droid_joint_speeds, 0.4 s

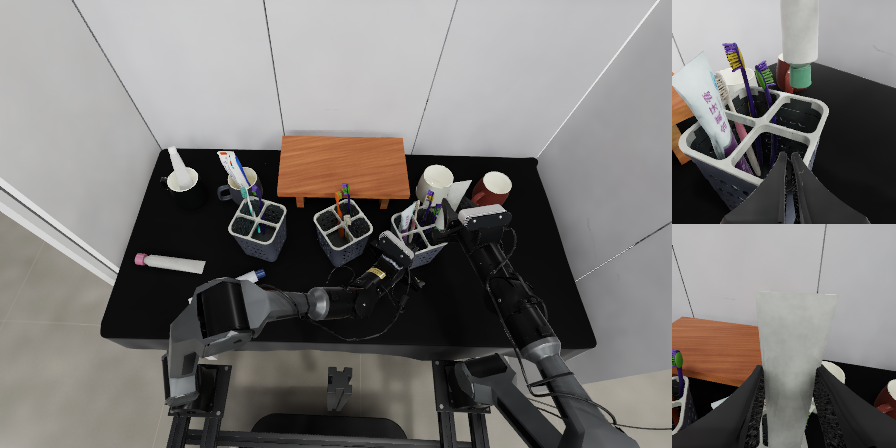R joints 10 47 -32 30 -1 -31, 301 -249 281, 97 19 -17, 20 -98 2, 31. L joints -73 114 -71 -56 -31 45, 262 -187 142, 66 -68 -31, -72 -69 -1, 2. Camera -95 10 883, 50 -2 -87, -1 -100 2

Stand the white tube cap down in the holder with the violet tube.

[0.08, 0.00, 0.13, 0.05, -0.19, -0.01, 1.00, 0.00, 0.00, 0.00, 0.00, 0.00, 0.00, 0.97]
